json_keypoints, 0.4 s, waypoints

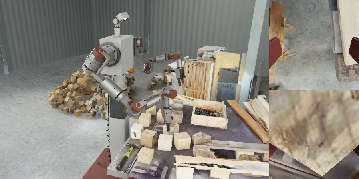R 423 -81 53, 8 3 -100, 40 -92 1, 84. L 428 662 170, 16 -3 -99, -17 -99 0, 84. Base. Head 0 57. Camera 682 -1697 950, -29 89 -34, 95 31 0
{"right": {"points": [413.0, -84.9, 172.5, 402.0, -33.6, 52.7, 443.6, -129.0, 53.2]}, "left": {"points": [408.6, 665.4, 288.8, 419.0, 610.4, 170.6, 436.7, 712.9, 170.2]}, "base": [0.0, 0.0, 0.000], "head": [-0.001, 0.999]}

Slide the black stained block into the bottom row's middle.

{"right": {"points": [431.7, -72.2, 171.6, 413.8, -22.9, 51.9, 467.2, -112.1, 52.2]}, "left": {"points": [408.5, 665.6, 288.9, 419.1, 610.5, 170.8, 436.6, 713.0, 170.3]}}
